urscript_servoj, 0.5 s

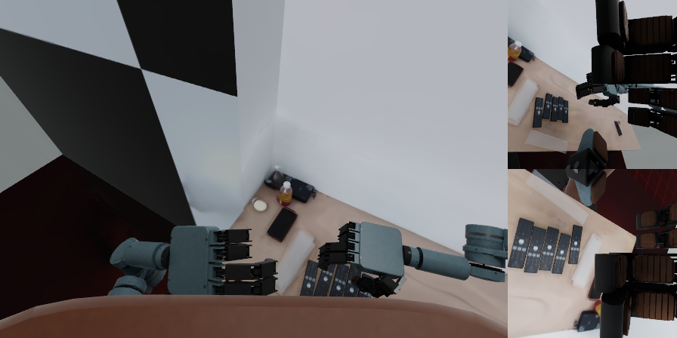R joints 149 -38 -19 82 -153 -52 21, 289 -222 317, 1 6 -100, -62 -78 -6, 60, tips -74 -68 112, -88 -140 119, -64 -151 116, -14 -81 62, 6 -92 53. L joints -84 -110 -95 85 -97 -114 -53, 212 3 484, 30 -61 -74, 6 -76 65, 45, tips -74 76 107, -79 131 114, -56 142 112, -12 83 61, 8 92 53. Torso joints 380. Base. Camera 59 -1 938, 68 1 -73, 1 -100 0
servoj([2.5964, -0.6709, -0.3313, 1.4337, -2.6702, -0.9106, 0.3738]) # right
rq_move(149) # right
set_thumb([-0.074, -0.068, 0.112]) # right
set_index([-0.088, -0.140, 0.119]) # right
set_middle([-0.064, -0.151, 0.116]) # right
set_ring([-0.014, -0.081, 0.062]) # right
set_little([0.006, -0.092, 0.053]) # right
servoj([-1.4612, -1.9116, -1.6498, 1.4770, -1.6887, -1.9828, -0.9283]) # left
rq_move(176) # left
set_thumb([-0.074, 0.076, 0.107]) # left
set_index([-0.079, 0.131, 0.114]) # left
set_middle([-0.056, 0.142, 0.112]) # left
set_ring([-0.012, 0.083, 0.061]) # left
set_little([0.008, 0.092, 0.053]) # left
set_torso([0.380])
set_base([0.000, 0.000, 0.0000])

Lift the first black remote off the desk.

rq_move(150) # right
rq_move(177) # left
set_thumb([-0.074, 0.075, 0.107]) # left
set_ring([-0.012, 0.082, 0.061]) # left
set_base([0.022, -0.012, 0.0289])
